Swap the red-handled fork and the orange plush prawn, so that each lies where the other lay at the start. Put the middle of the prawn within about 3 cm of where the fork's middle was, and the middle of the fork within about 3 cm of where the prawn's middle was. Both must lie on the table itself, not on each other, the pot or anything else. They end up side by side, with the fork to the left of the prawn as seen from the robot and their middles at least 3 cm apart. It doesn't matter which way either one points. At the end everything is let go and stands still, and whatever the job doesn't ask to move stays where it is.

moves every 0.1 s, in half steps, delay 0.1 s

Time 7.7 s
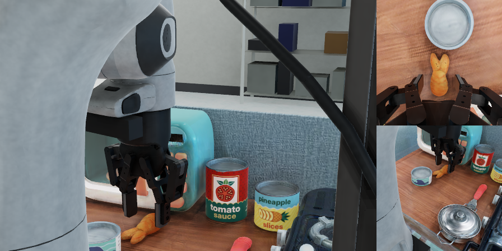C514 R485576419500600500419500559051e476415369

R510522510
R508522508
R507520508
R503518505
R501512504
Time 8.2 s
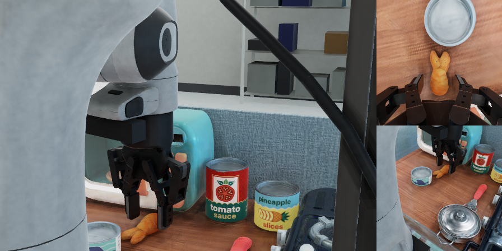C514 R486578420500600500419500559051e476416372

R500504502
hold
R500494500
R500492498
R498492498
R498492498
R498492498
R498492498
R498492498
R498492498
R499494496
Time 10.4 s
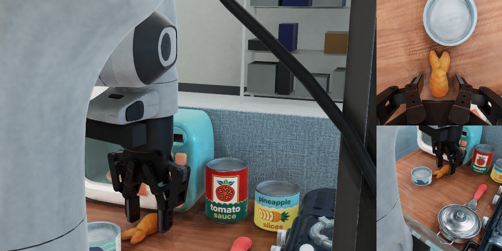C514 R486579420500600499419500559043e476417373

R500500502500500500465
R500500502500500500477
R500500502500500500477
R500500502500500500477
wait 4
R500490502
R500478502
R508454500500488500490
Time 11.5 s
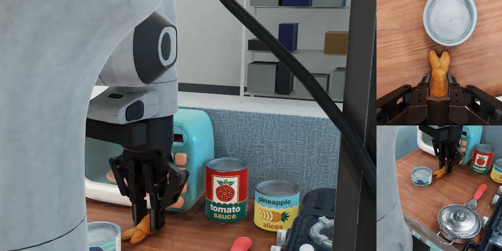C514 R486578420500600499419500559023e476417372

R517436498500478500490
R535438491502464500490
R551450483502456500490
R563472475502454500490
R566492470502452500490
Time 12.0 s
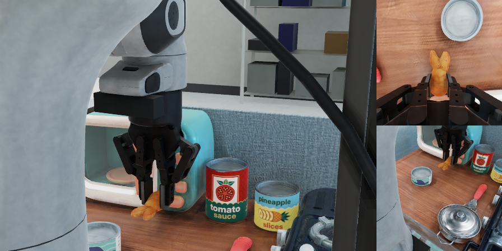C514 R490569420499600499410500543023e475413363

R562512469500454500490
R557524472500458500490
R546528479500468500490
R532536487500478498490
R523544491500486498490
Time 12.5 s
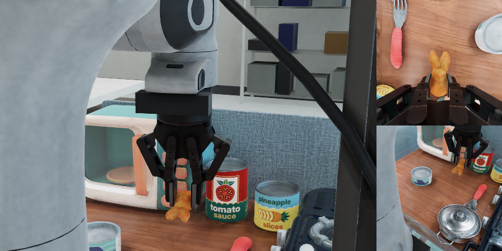C514 R499569417499600499402500518023e477412360

R515548495500490498490
R513548495500490500490e519526562
R515544497500492500490e518524557
R515542499500494498490
R513540505
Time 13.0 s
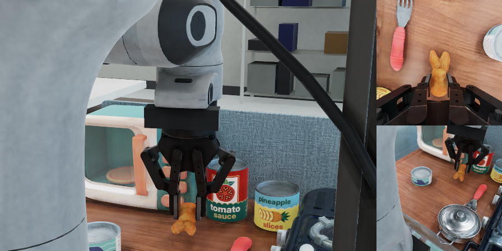C514 R501573415499600499401499512023e479414364

R511540507
R511534507
R511530505
R511524507
R511522507
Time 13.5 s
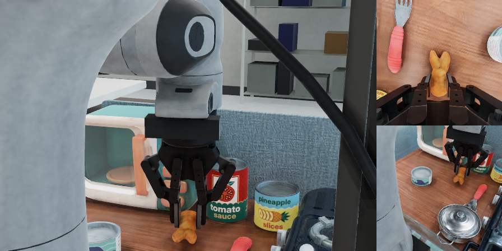C514 R501576415499600499401499511023e480415368

R511520507
R511520507
R509520504
R508516502
R506510501
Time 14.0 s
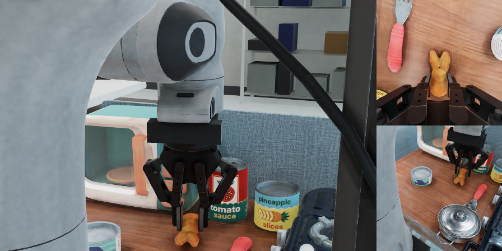C514 R502577415500600499401500511023e480416370

hold
hold
R498494502
R498494500
R498494498
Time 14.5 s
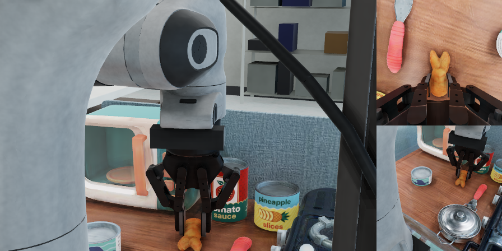C514 R502579416500600499401500511023e481418372

R498494498
R498494498
R498494498
R498494498
R498494498
R498494498
R498494498
R499496496
R497496495
R497498495
R497500495
hold
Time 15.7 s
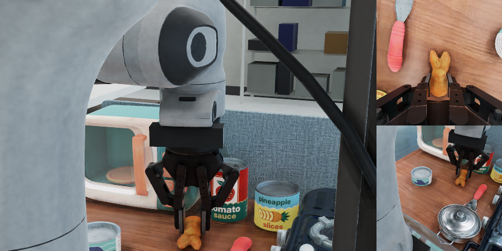C514 R502578416500600500401500511023e481417372

hold
hold
hold
hold
R500500502500500502527
R500500502500500502527
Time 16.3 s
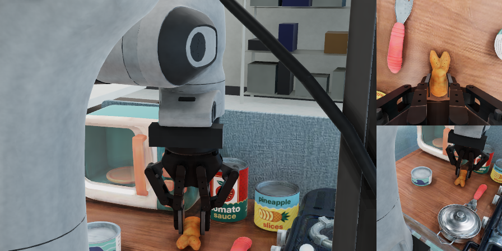C514 R502578415500600499401500511023e481417371

R500500502500500502527
R502500502500498500519
R502500502500498500507
hold
hold
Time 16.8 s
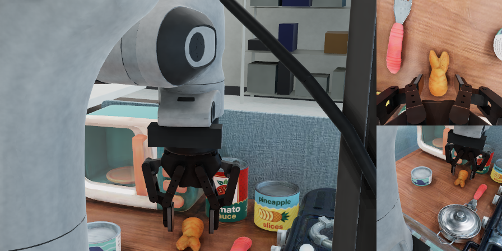C514 R502578415500600499401500511050e481417371

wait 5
R500494500
R500486500
R500464500
R502444500
R521432480500512500500
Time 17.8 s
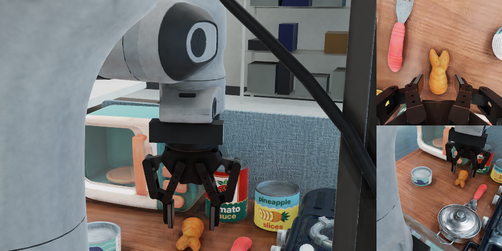C514 R502576416499600499401500510050e480416369

R538426459502524498500
R546444441502534498490
R541466433502534498490
R533484436500532498490
R519496451500524498500
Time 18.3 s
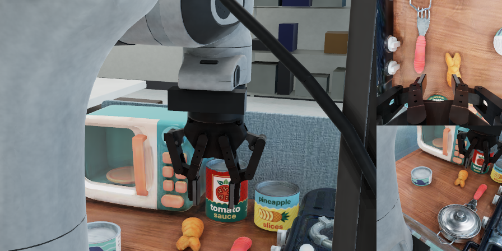C514 R510566410499600500403499523041e478411355

R515500462500520498500
R513502470500516500500
R514500472500514498500
R514500474500514498500
R511500476500512498500
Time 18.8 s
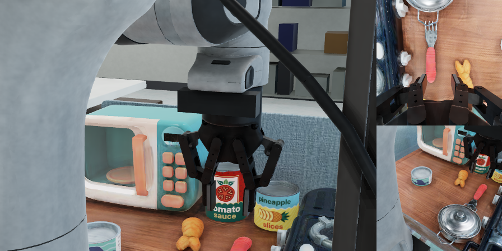C514 R514566404499600499405499532040e479410352

R507500479500510498500
R505498479500510498500
R505498479500510498500
R505498479500508498500
R502498484502506498500
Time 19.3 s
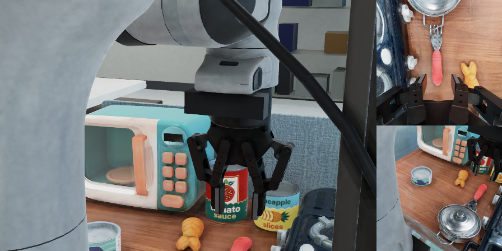C514 R517566402499600499406500535040e479410351

R499498487502506498500
R496500491
R494500490
R494500490
R494500490
R495500495
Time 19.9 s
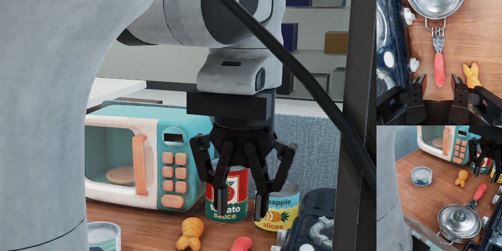C514 R517566400499600499407500537040e479410350

R496498499
R496500501
R497500503
R497500503
R499502504
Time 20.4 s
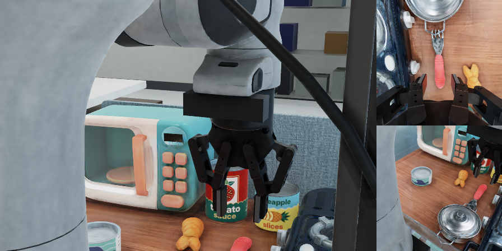C514 R517566399500600500408500538040e479410349

R499502504
hold
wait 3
R500508498
R498516498
R497534495
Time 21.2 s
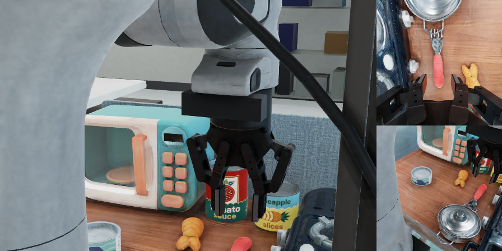C514 R517566400500600500407500538040e479410349

R495550493
R496560491
R498554491496496501500
R499550494494496501500
R502544498496496501500
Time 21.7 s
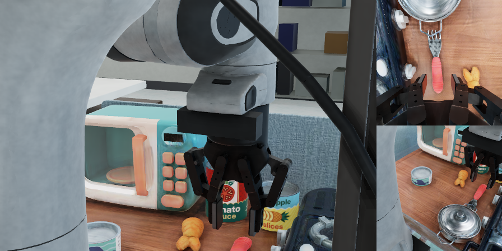C514 R516571399500600501408500539040e481411356

R505538503
R509536504
R512534503
R512536501
R510536500
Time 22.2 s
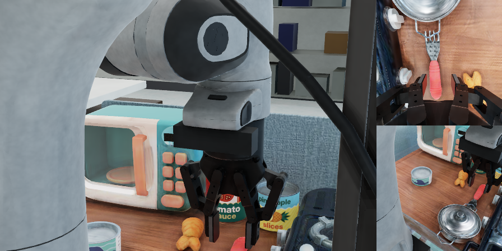C514 R515575399501600501408500539040e483414362

R508532500
R508528502
R508522502
R507518504
R507516504
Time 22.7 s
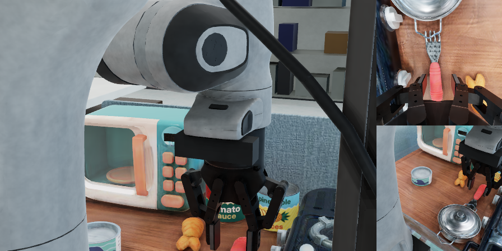C514 R515577399501600500408501539040e485415365

R508516502
R508514502
R506512501
R504508501
hold
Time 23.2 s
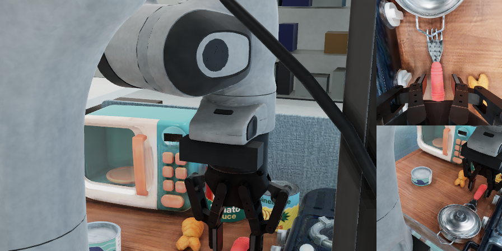C514 R516579399500600500407500538040e487416367

hold
R498496500
R498494500
R498494500
R498494498
R498494498
R498494498
R498494498
R498494498
R498494498
R498494498
R498494498
R498496498
R497498497
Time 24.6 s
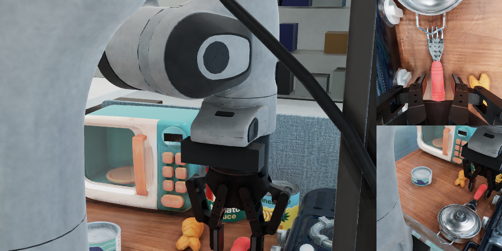C514 R516579399500600500407500538040e488417367

hold
hold
hold
hold
hold
R500500502500500500460
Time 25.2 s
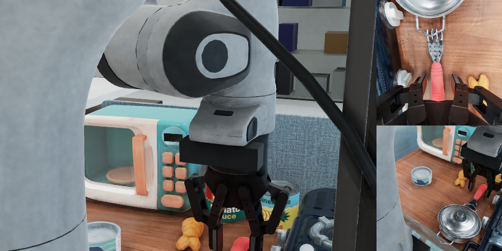C514 R516579399500600500407500538040e487416367

R500500502500500500460
R500500502500500500460
R500500502500500500475
R500502500500500502481
R500502500500500502481
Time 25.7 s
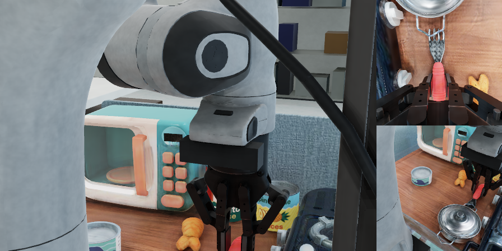C514 R516579399500600500407500538019e487416367

R500502500500500502481
hold
hold
hold
hold
R503498507
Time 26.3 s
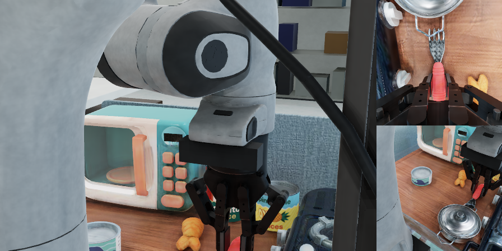C514 R516579399500600500407500538019e487416367

R503496515
R503488531
R502480548
R486452552500490498490
R470428553501480496490
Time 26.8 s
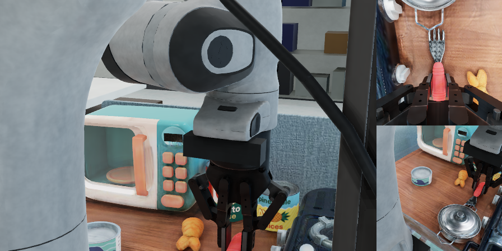C514 R516578402498600499407499537019e486416366

R443430547501468496490
R421438542503462497490
R424460528502468498490
R417480523500466498490
R413492522500460498490
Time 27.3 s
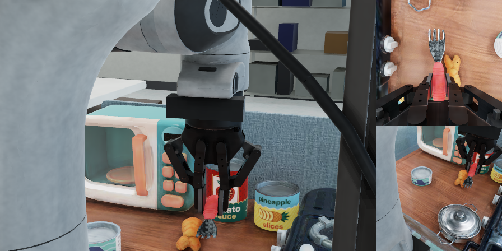C514 R507568411499600500402499517019e478412358

R431498517500466498490
R425500522500464498490
R421500525500460498490
R429500523500464498490
R431512524500466498490
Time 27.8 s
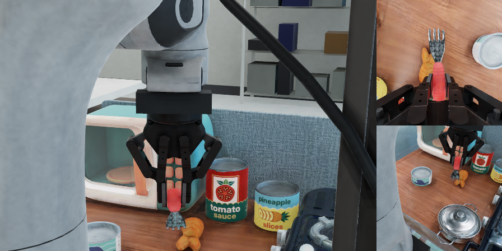C514 R494568416499600499400499496019e474411357

R442522522500472498490
R451530520500474498490
R461534518500480498490
R476542515501488496490
R487546513500494498490
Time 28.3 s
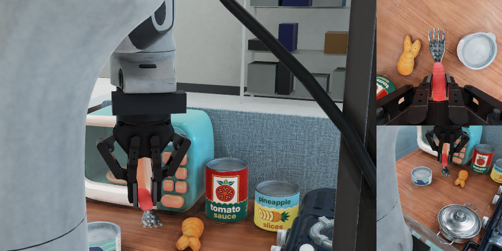C514 R484569418499600499402499480019e472412360

R493546513
R497544514
R497542514
R499534512
R499532512
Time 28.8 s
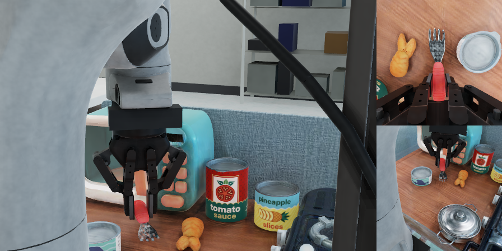C514 R483574418499600498402499479019e473414366

R499532512
R499530512
R500526510
R502522511
R502518511
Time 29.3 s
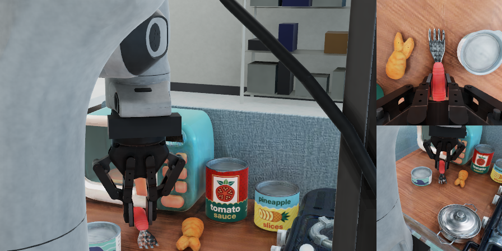C514 R483576418499600498402499479019e473415370

R502516511
R502516511
R500516508
R499512506
R499508504
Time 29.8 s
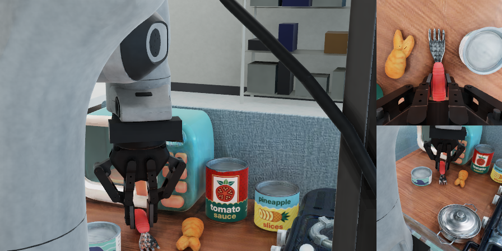C514 R483578419500600499402499478019e474416372

hold
hold
hold
hold
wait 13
R498498498500500500519
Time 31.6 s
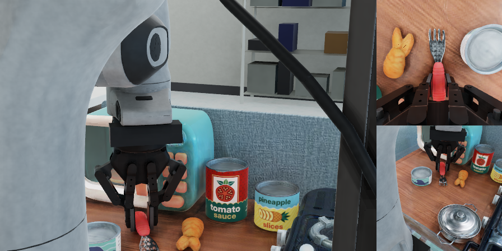C514 R483579420500600499402499478019e474417374

R498498498500500500519
R498498498500500500519
R498498498500500500513
hold
hold
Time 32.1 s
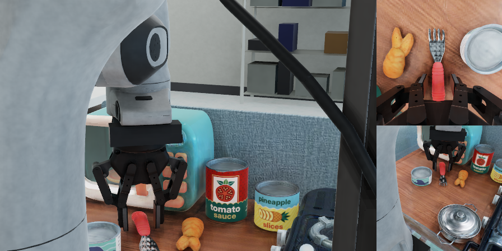C514 R483579420500600499402499478038e474417373

hold
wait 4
R500490500
R502484500
R502462500
R502440500
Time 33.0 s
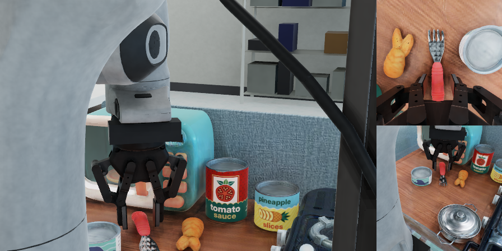C514 R483578419500600499402499478038e474416371

R525430497500516498500
R549426492502528498500
R566446488502536498509
R571468485500536498509
R565486486498532498509
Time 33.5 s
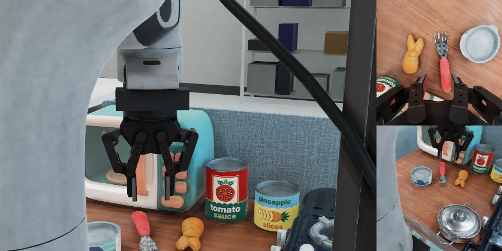C514 R488567420499600500400499490043e473411359

R558500486498526498500
R551504491499520496500
R544504493499516496500
R542504497499514496500
R539504498499512496500
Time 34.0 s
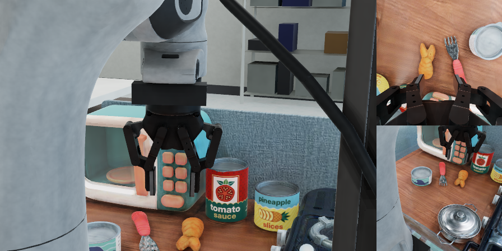C514 R495565417498600500400498505047e474411355

R539504498498510498500
R541504499498508498500
R539504500498508498500
R534504503498506498500
R527504506
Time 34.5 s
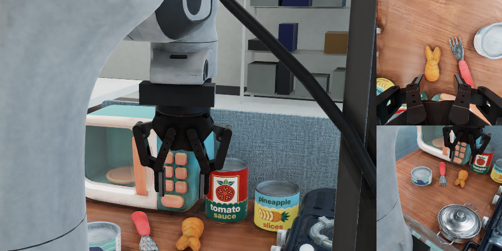C514 R499565416498600500400498510047e475411355

R523504507
R523504507
R521504505
R520504504
R516506502
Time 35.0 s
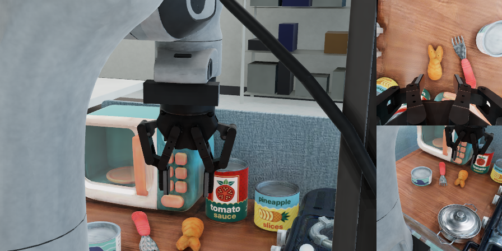C514 R500565417499600501401498511047e475411355

R510508502
R504510501
R500508500
R498506500
hold
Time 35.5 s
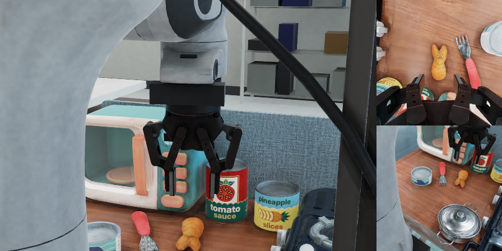C514 R502565417499600500401499511047e476411356

hold
hold
R497498503
hold
hold
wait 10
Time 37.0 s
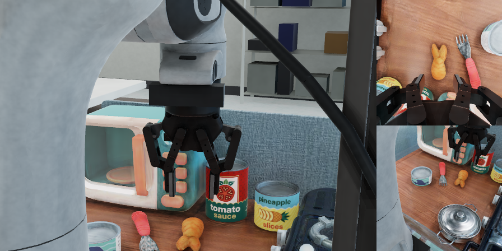C514 R502566417499600500401500511047e476411357

hold
R499508496
R499514494
R497532493500502500500
R498546491
R498556491
R500548492
R506544493
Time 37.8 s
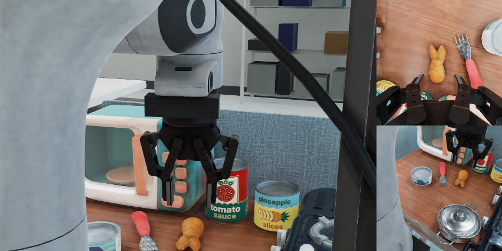C514 R501570417500600501401500513047e477412361

R509536496
R512530501
R514528503
R516526503
R516526503
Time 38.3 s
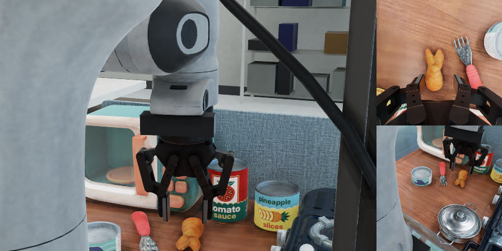C514 R500575416500600500401500513047e478415368

R516528502
R514524501
R514520501
R514514503
R514510503
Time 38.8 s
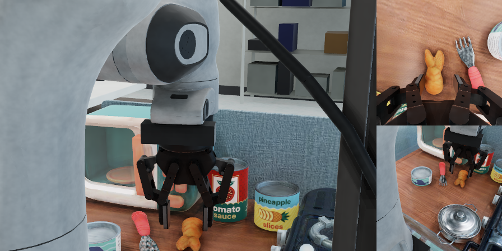C514 R500578416500600500401500513047e479417371

R514508503
R514508501
R512508501
R510508500
R504506501
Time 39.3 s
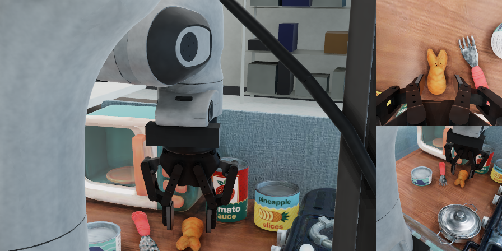C514 R501578416500600500401500512047e480417372

hold
hold
hold
hold
hold
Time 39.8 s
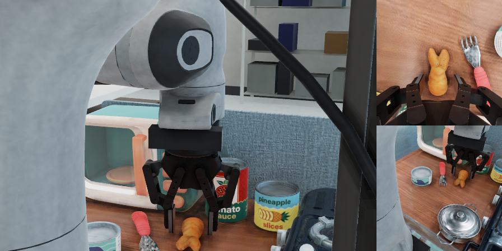C514 R502579416499600500401499512047e480418373

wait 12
R500496500500502500460
R500496500500502500460
R500496500500502500460
R500498500500500500468
R498498498500500500477
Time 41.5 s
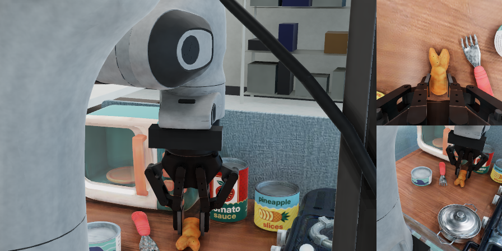C514 R502579416499600500401499512024e480418373

R498498498498500500477
R498500498498500500477
hold
R497500497
hold
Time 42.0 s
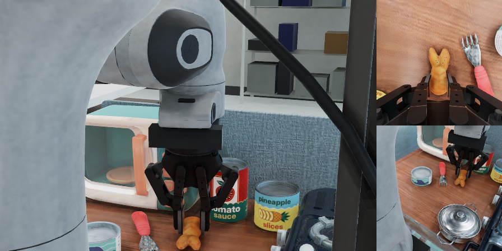C514 R502579417500600500401500512024e480418373

hold
R500488498
R500478500
R508454490500492500490
R515432481502486498490
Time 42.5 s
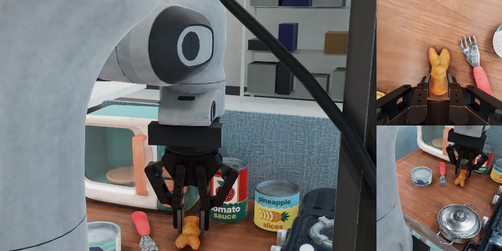C514 R502578416499600499401500512024e479417371

R532438458502478498490
R544452438502472500490
R545470434502470500490
R547496435502468500490
R548512441500472498490
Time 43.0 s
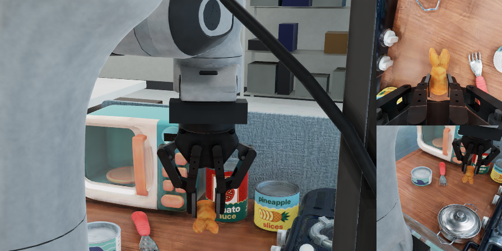C514 R507569409499600499400499500024e478412358

R546520451500474498490
R541522464500480498490
R533528479500484498490
R527534490500488498490
R520540494501490496490
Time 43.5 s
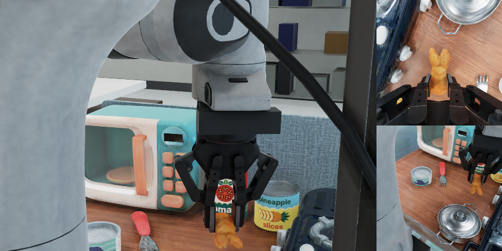C514 R512570401498600499401498489024e480411356

R517544498499492496490
R517542498499494496490
R517542498498494498490
R518540502
R518536504
